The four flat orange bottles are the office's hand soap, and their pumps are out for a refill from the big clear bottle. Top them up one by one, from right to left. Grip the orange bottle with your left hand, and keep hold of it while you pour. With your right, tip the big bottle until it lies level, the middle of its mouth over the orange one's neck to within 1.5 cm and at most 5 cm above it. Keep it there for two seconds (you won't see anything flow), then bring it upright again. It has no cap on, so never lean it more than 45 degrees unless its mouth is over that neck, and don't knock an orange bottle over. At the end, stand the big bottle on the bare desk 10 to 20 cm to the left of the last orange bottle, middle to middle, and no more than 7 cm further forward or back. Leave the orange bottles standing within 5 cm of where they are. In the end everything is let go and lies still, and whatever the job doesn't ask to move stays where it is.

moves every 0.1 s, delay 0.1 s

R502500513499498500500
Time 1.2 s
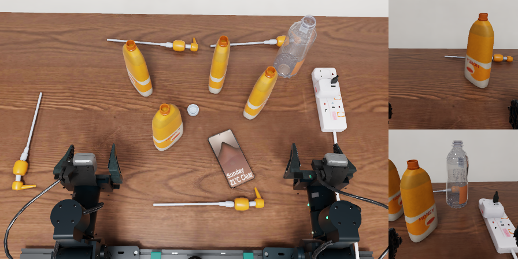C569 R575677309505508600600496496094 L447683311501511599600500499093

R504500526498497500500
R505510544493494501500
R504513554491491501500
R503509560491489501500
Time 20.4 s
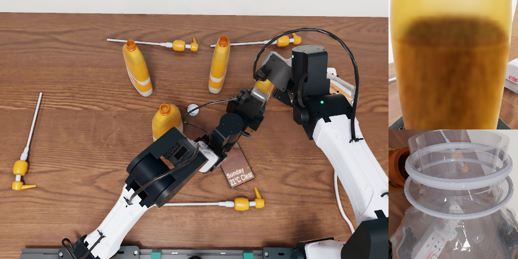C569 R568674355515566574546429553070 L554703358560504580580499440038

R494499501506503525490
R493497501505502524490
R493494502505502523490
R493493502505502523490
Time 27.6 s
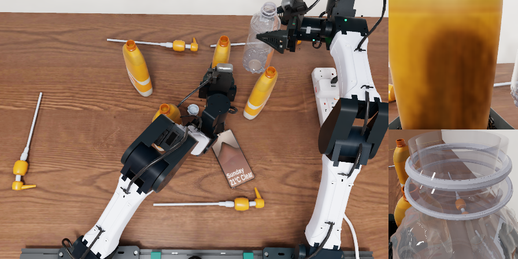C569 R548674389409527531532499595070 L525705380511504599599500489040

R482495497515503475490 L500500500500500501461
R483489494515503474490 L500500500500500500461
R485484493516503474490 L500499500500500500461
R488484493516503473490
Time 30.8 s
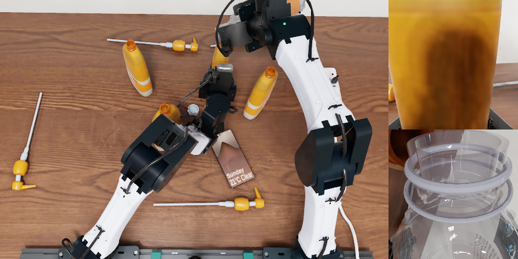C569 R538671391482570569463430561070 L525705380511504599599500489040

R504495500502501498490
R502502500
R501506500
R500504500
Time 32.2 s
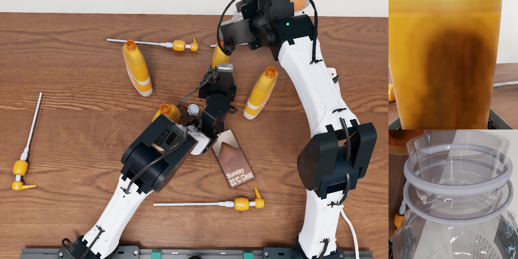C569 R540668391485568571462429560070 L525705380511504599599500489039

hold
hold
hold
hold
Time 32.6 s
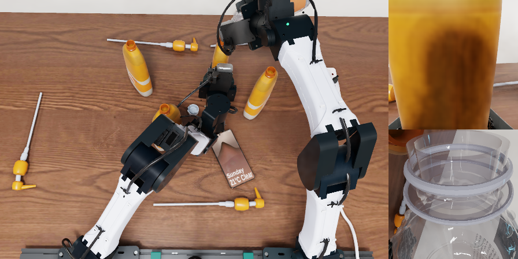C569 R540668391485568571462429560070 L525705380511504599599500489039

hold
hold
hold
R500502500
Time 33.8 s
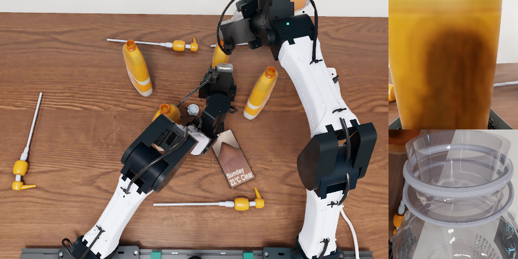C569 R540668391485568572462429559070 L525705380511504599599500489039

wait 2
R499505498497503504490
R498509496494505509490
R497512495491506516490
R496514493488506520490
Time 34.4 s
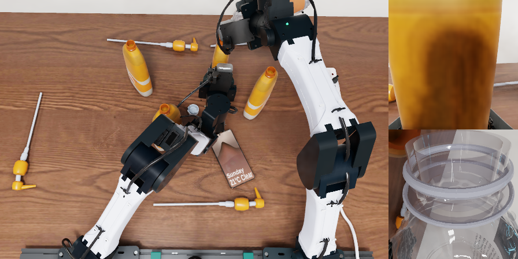C569 R539669391484569571465429561070 L525705380511504599599500489039

R493513492486505523490
R497511493486506525490
R498505495487506526490
R498500495488505526490
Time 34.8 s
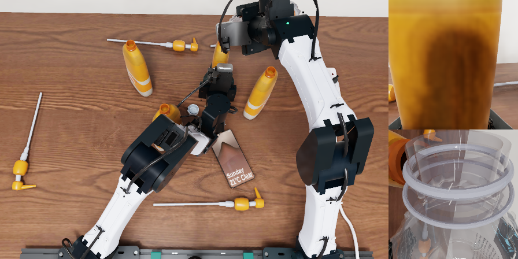C569 R537675389472573562482432572070 L525705380511504599599500489039

R496498494487504525490
R494496494487503525490
R493492494488503524490
R493490493489503524490
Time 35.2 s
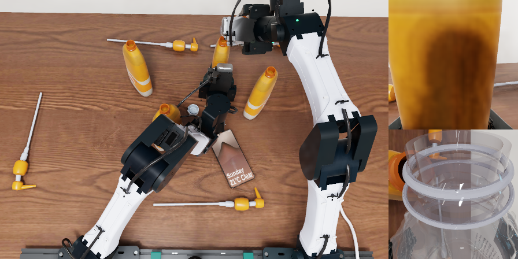C569 R537676388459573555500439579070 L525705380511504599599500489039

R493487493489502523490
R494487493489501522490
R497488495489501522490
R499490495489501522490
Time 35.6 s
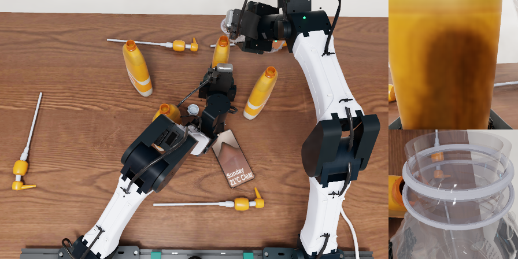C569 R535674387447568550512447584070 L525705380511504599599500489039

R504493497488500523490 L500500500500500500540
R508495498488500524490 L500500500500500500540
R513495499488499526490 L500500500500500500532
R515494500487498527490
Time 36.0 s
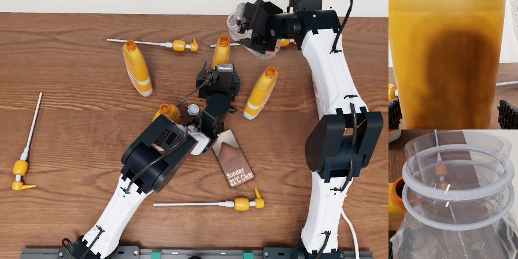C569 R537674388436562545523459588070 L525705380511504599599501489077

R515491500488497529490 L500494488
R514489498488496530490 L499487477500501500500
R512486496487495530490 L498470465500503500500
R511483497488494531490 L500452458501505499500
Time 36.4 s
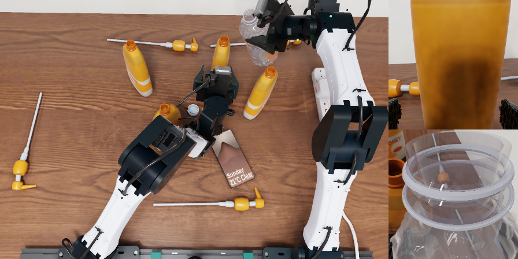C569 R544676390423550540532475591070 L523705377511507599599502489078

R511481495488493531490 L501440457502506498500
R511482494488493530490 L498439458501507498500
R506483493491494523490 L493446459500508499500
R502484491493495517490 L491451459499509500500
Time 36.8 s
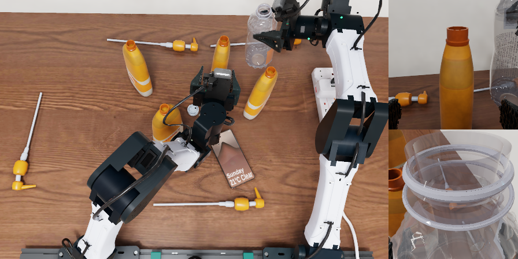C569 R549676392413534535534490594070 L521685363517506598599501483078

R498484491496495512490 L489454458499511499500
R498487491496496509490 L487455457500513499500
R499489492496497508490 L481462455500515499500
R500490493497497507490 L476469455499517499500
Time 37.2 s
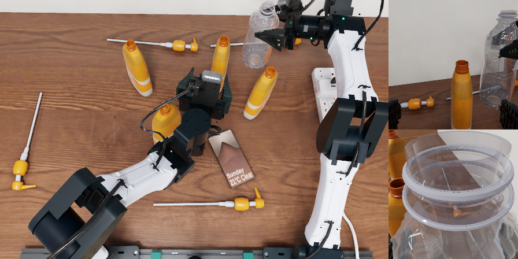C569 R549674392410529533533494594070 L515667350525507597597501475078

R500492493497497506490 L469485455498520500500
R501494494498498504490 L463496458498521501500
R502496497 L463516460498522502500
R502497499 L467529462498524502500
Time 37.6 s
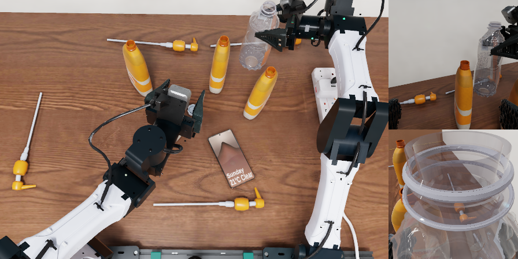C569 R548672390408525530531499595070 L499659336539507592592500461078

L472545466496524503500
L477553469496525504500
L483559471496525504500
L485561472497525504500
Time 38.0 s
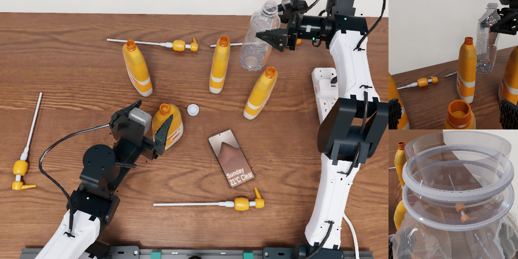C569 R549672390408524530530500595070 L483671327551509585586499448078

L489566474496524504500
L490572475494524504500
L495564477493521503500
L499554478493519502500
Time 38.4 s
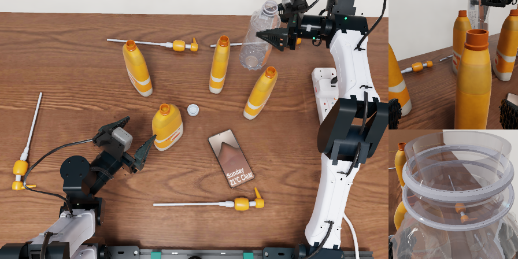C569 R549672390408524530530499595070 L474689323563510577577501436078

L505532482495514501500
L506519486496510500500
L506508490499507500500
L504508493498504500500
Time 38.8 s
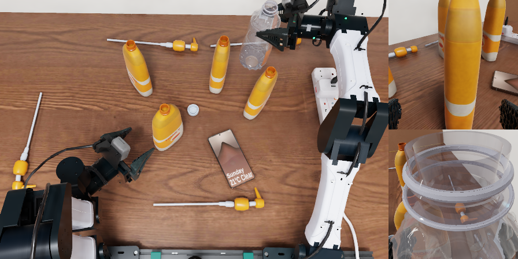C569 R549671390408524530530499595070 L473697320571513569570499428078

L503508494498503500500
L502508495498502500500
L501506496
L501504498
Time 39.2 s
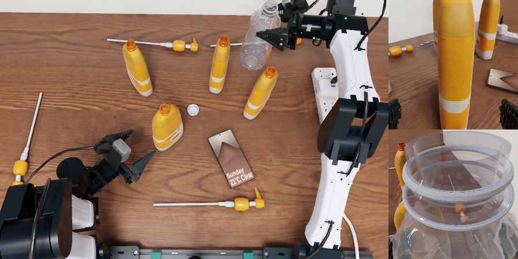C569 R549671390408524530530499595070 L474698318573513567568499426078

hold
hold
hold
hold
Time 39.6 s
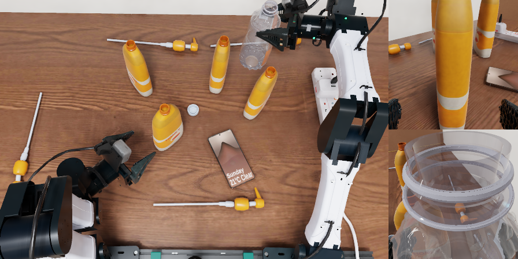C569 R549672390408524530530499595070 L474699318573514567567498426078

hold
R499485497500503500490 L509501508
R499468493500506500490 L518503517
R497447485498509500490 L524504525499500500500
R494424479497511501490 L523502533
R491411474499513501490 L521499534501496499500
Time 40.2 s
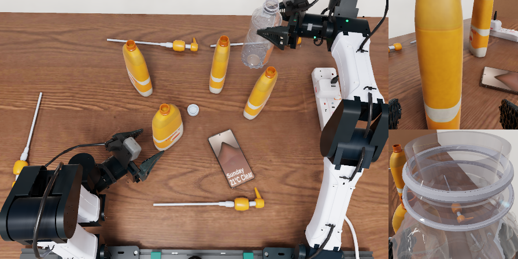C569 R549667389410525535536498593070 L481701321576515563564499423078

R488414471498514501490 L519499533501496499500
R483428467496516502490 L514499528500496499500
R479441466495517502490 L511498524500496499500
R470464458493518503490 L506499517499496499500
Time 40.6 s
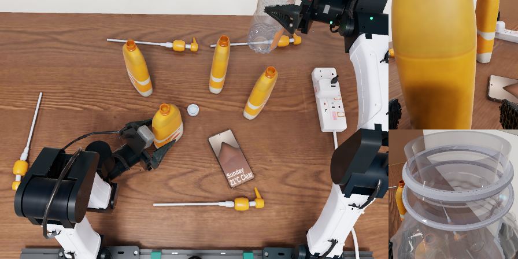C569 R547638381415523548548493587070 L487702328576514563564500423079

R466479452494520503490 L503499512499496499500
R466503449493519502490 L501498509499497499500
R469519450494518502490 L501498508
R476536456495516501490 L501498508
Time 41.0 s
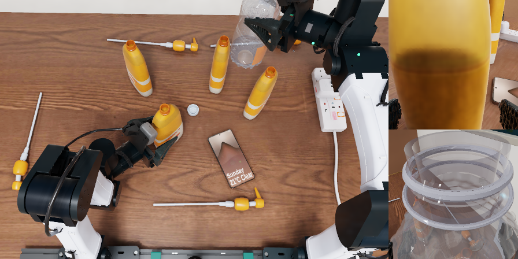C569 R534631363421522558558495581070 L488702330575515564565500424079

R480547460494515501490 L502497507
R483552463495514500490 L501498506
R484552463496512500490 L501499503
R485551463497511500490 L500499502
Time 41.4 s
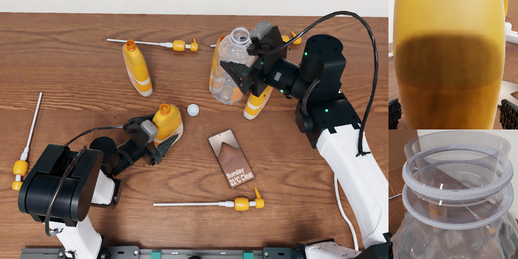C569 R524646347426525562564498577070 L489702331574514565566500425079

R486551463498510500490
R489547467498509500490
R492543472498509500490
R499526485499509500490
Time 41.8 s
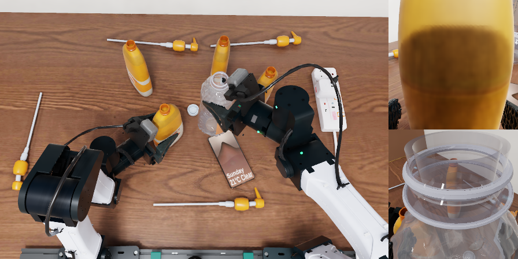C569 R516662333427526563565499576069 L488702332574514566566499425079

R504512495500508501490
R507501501501508501490
R506498501502506501490
R505499499501505501490
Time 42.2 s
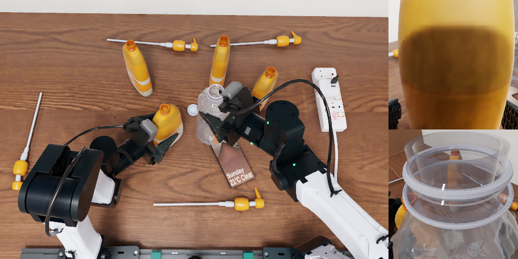C569 R515667331429528565567499574069 L489702332574514566566499425079

R504500498501504501490
R503500499501503501490
R502501499
hold
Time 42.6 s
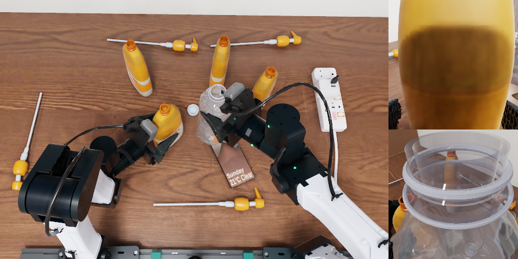C569 R516667331431527568570499572069 L489702332574514566566499425079

hold
hold
hold
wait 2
R494504501499501494490 L500500500500500500460
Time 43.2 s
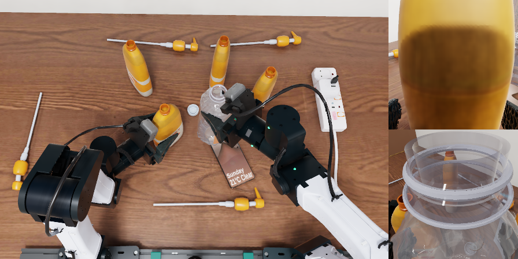C569 R517667331432526568571499571069 L489702332574514566566499425079

R489508502499502488490 L500500500500500500460
R484508505501503481490 L500500500500500500460
R482500512505504478490 L500500500500500500460
R482497516507505476490 L500500500500500500463
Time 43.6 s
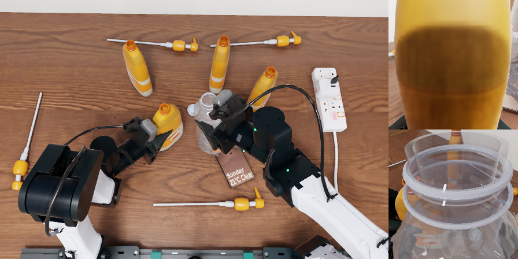C569 R512672328436539566570494571069 L489702332574514566566499425038

R483498517506505474490 L500500500500500500463
R485498517506505474490 L500500500500500500463
R485495517507505474490
R487493516508504475490
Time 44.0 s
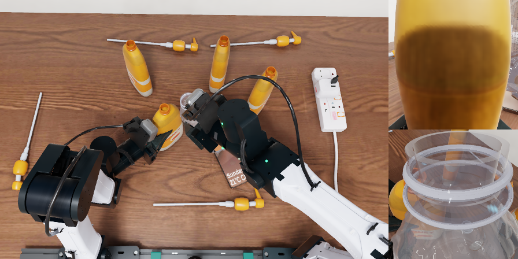C569 R506674329448554567567476571069 L489702332574514566566499425038

R489493515508503476490
R494494514507503477490
R498495513506503477490
R502497512506502478490
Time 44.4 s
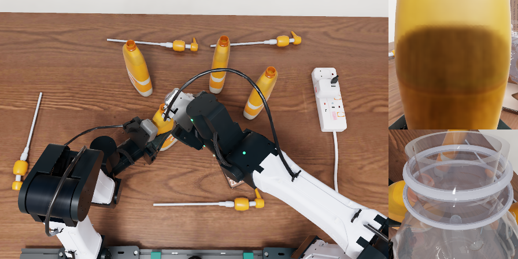C569 R501674330462562569560459569069 L489702332574514566566499425038

R504499512506502479490
R506501512506501478490
R507502511506501477490
R508501511506500476490
